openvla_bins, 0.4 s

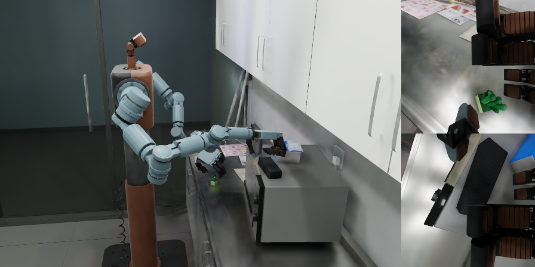R 277 95 1558, -6 97 24, -100 -6 -2, 94, tips -74 -58 118, -101 -164 116, -78 -179 112, -14 -82 61, 5 -92 53. L 72 223 2076, 8 64 76, 95 17 -25, 63, tips -74 71 110, -85 146 115, -61 157 114, -12 82 61, 8 92 53. Camera 992, 0 -94 -34

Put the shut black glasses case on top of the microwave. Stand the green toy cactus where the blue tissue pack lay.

86 106 113 127 127 129 217 127 134 131 118 111 121 119 111 120 128 128 128 128 128 128 107 84 155 127 128 127 197 125 118 134 114 157 122 115 157 121 128 128 128 128 128 128
